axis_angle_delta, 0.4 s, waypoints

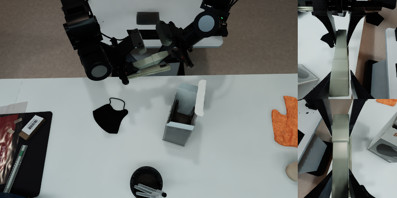R 323 -38 166, -20 67 -71, 96 27 -3, 25. L 300 41 181, 18 -74 -65, -97 -26 2, 31. Camera 729 -4 707, -47 0 -88, 1 100 0

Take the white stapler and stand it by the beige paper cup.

right position: -0.1 0.0 0.0; rotation: -0.27 0.96 -0.07 0.2; gripper: 0.0
left position: 0.2 0.1 -0.3; rotation: 0.72 -0.11 0.68 0.8; gripper: 0.0
